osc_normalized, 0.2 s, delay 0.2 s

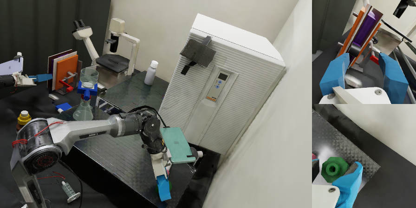R 281 -527 186, 28 -42 -86, -84 -55 -1, 54. L 546 293 129, 98 0 -19, 10 -86 50, 59. Camera -253 -536 786, 83 21 -51, 40 -87 29

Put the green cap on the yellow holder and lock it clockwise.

[0.000, 0.000, 0.000, 0.001, 0.001, -0.005, 1.00, 0.000, 0.000, 0.000, 0.000, 0.000, 0.000, 0.01]
